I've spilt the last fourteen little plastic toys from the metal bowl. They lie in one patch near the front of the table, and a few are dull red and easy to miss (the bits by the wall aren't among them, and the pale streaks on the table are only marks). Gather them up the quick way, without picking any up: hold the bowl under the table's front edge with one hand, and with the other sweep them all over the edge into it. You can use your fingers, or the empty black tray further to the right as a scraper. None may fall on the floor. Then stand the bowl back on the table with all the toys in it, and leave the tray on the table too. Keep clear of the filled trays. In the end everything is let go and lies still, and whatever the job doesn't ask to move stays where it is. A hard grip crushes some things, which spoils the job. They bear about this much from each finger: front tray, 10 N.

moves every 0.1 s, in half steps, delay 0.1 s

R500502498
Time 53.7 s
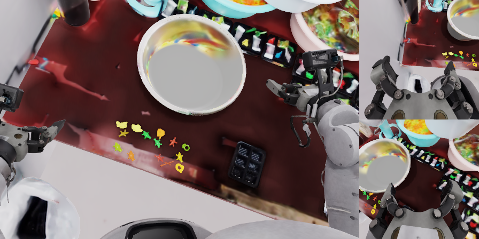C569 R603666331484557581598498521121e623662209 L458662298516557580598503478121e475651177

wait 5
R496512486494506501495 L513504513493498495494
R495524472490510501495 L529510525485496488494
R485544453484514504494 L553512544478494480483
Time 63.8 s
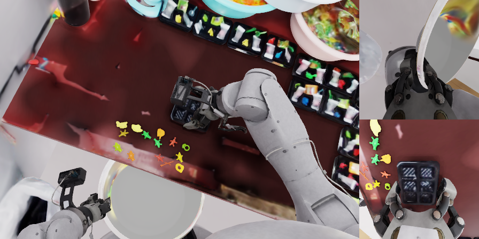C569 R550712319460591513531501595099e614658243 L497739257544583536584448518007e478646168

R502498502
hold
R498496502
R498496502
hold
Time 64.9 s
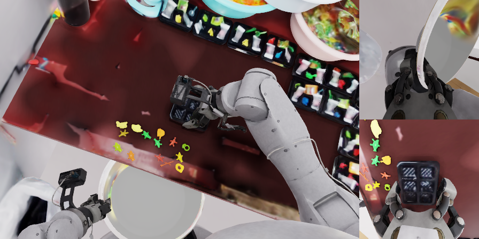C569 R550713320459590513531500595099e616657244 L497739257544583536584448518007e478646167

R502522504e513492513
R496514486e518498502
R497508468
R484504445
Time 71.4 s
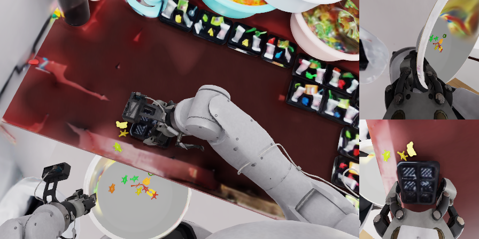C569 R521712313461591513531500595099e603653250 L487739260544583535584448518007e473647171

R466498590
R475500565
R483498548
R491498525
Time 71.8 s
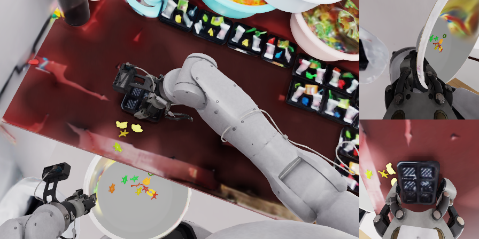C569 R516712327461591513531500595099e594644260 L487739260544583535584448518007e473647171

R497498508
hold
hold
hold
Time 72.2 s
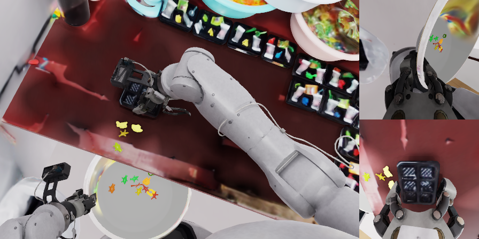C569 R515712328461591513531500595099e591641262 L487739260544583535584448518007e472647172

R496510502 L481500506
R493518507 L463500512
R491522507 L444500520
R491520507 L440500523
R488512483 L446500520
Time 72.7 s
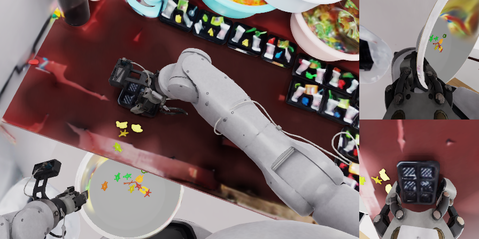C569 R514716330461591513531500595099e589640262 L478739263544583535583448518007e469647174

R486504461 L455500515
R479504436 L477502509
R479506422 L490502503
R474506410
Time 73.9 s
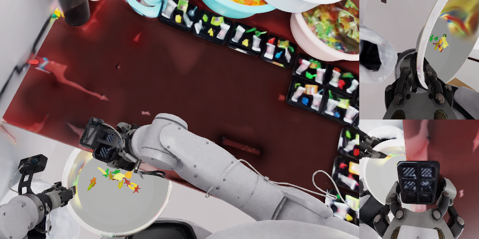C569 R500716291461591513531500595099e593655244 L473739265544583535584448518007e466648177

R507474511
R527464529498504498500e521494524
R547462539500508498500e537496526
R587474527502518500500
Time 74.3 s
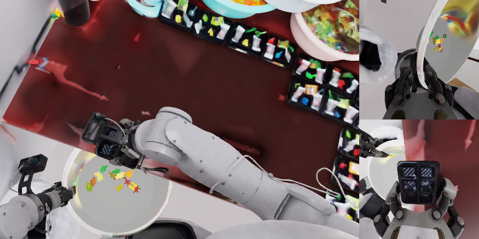C569 R505710295462592513533500594099e598655244 L473739265544583535584448518007e466648177

R617490499500524500500
R635504483498528498500
R637502483500528498500
R637500483500528498500
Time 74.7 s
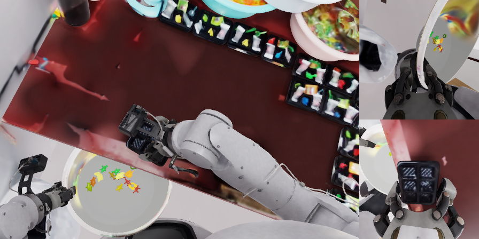C569 R525707295464591520549500587099e613658240 L473739265544583535584448518007e466648177

R637500481500528498500
R637500481500528498500e611486450
R637500481498528498500e609476450
R623500485500524498500
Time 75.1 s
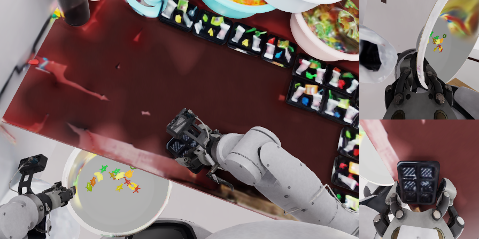C569 R552706292469591526566500575099e633658229 L473739265544583535584448518007e466648177

R609500486500522498500
R583500485498516498500
R563500489500512498500
R531500493e530482495
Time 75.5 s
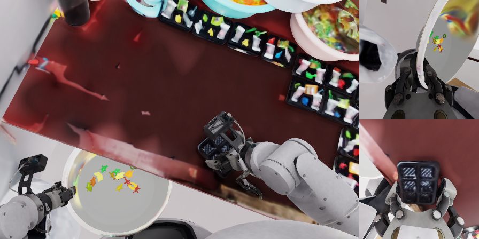C569 R572705290474591531576500565099e648653220 L473739265544583536584448518007e466648177

R511502495e517490504
hold
hold
hold
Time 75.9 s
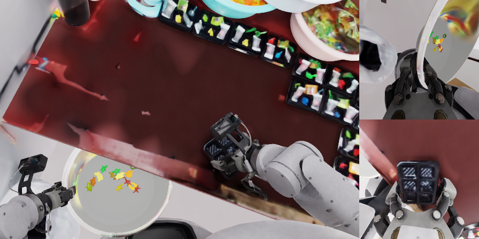C569 R574706289474592531577500564099e651651219 L473739265544583536584448518007e466648177

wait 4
R520502498500508500500 L488500481
R538504496500516500500 L476502460
R567510491498526498500 L454508429
R583512489498534500500 L444510410
R581522487500532498500 L434514395
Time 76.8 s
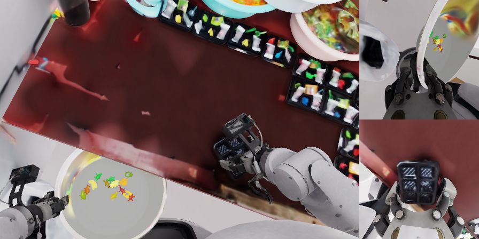C569 R583706289479591535586500552099e654649215 L467739256544582536584448516007e464644172

R573532486498526498500 L434512393
R543536489498516498500 L444480410
R523538493498508498500 L454446427
R506534495 L476410464
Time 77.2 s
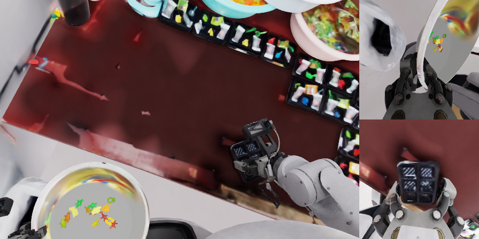C569 R594712287485591537593500538099e658645208 L456737238544582536583448518007e461636163

R502530496 L491390487
R500518496500500500514 L503382510
R500508496500500500512 L506384515
R500502498500500500507 L516390532e500470480
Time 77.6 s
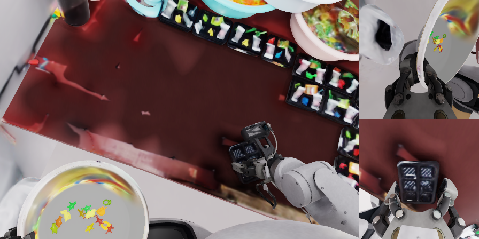C569 R595716287485591537593500537106e658646207 L454715237544582536583448518007e460625155

L519394546e495482490
R500496498 L529406565
R500490498 L534418575500504502494
R500472500 L544444592502506502494
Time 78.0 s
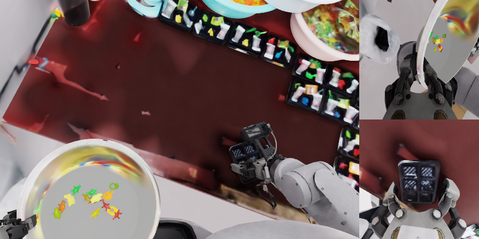C569 R595716287485591537593500537110e658646207 L459695247543583535584448519007e457622155

R502460502 L550466603504506502494
R514438498 L556486605502508500494e433528586
R528422495 L556498607502510500494e432526600
R545430489 L556504607500510500494
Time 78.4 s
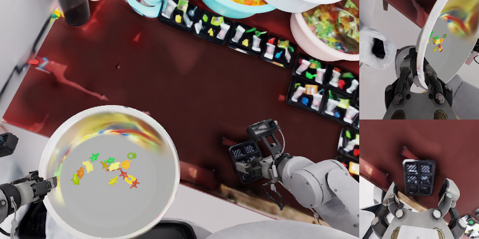C569 R596706286484592537593501537110e661643207 L469689268544583534584449515007e446628168

R557442484 L556504607500508500494
R553460484 L554500611502508500494
R539472490 L556500611502506500494
R521488494 L554500611502506500494
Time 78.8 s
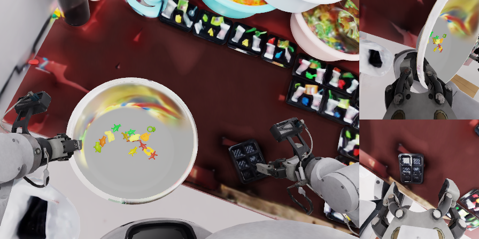C569 R606694283485591537593501537110e670632204 L482691292546583531585449511007e440636195

R508496497 L556500611502508500494
L556500607502506500494
L556500605502506500494
L541516578e527506584
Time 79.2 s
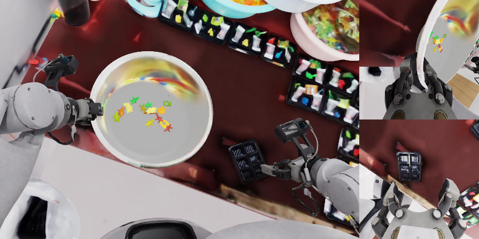C569 R606694283485591538593500537110e671630203 L493692313547583529586449507007e445642215

L528526557e520502558
L513532529
L510526515
L503514508
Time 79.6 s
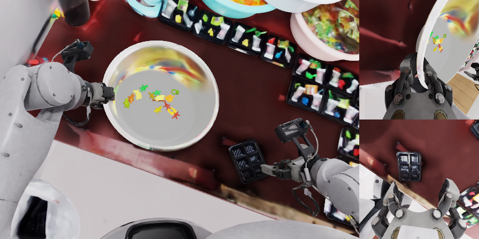C569 R607694283485591538593500537110e671630203 L496698321548583530586448505007e448643225

L500504504
L498504500
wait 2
L500502498498500500530
L498502498498500500530
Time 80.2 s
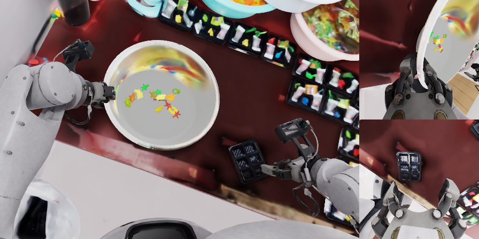C569 R607694283485591538593500537110e671630203 L496698321548583529585448506014e449643225

L489482493500500500528
L480464486500500500511
L466444480500500500513
L457434475500500500510
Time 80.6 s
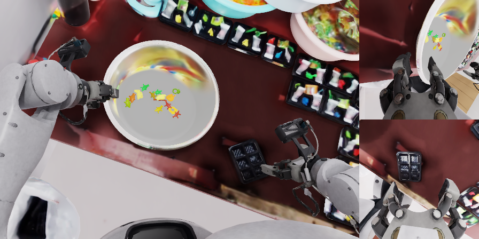C569 R607694283485591538593500537110e671630203 L493692319548583529585448506044e445641223

L445434476500500500510
L441440476500500500506e447452478
L448456482e452452481
L454470485
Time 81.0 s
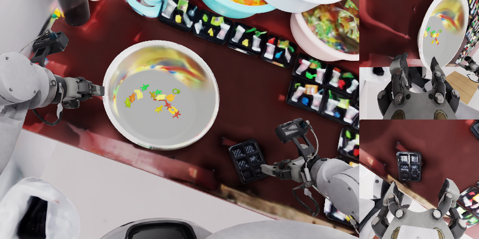C569 R607694283485591538593500537110e671630203 L484680315549582530585448506054e438635220

L479488490
L494496497
hold
hold
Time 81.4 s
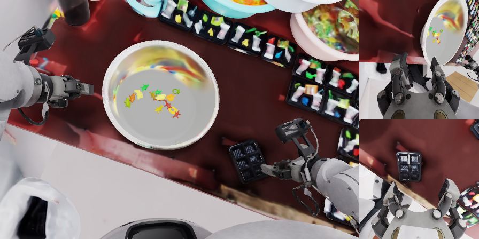C569 R607694283485591538593500537110e671630203 L479678314548583530586448506054e435632218

hold
hold
hold
hold
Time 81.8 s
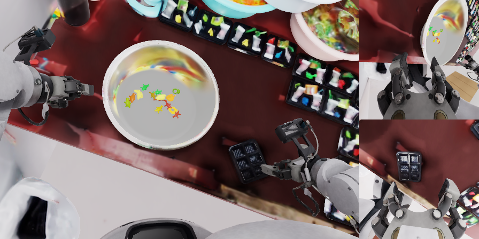C569 R607694283485591537593500537110e671630203 L479678314548583530585448506054e435632218

hold
hold
hold
hold
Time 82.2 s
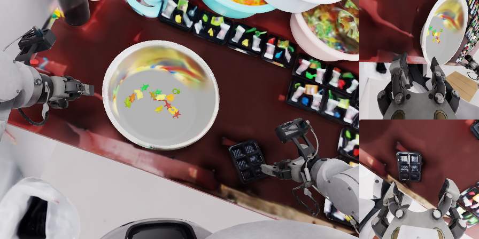C569 R607694283485591537593500537110e671630203 L480678314548583529585448506054e435632218

hold
hold
hold
hold
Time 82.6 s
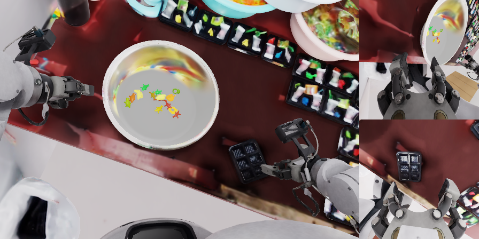C569 R607694283485591537593500537110e671630203 L480678314548583529585448506054e435632218

done
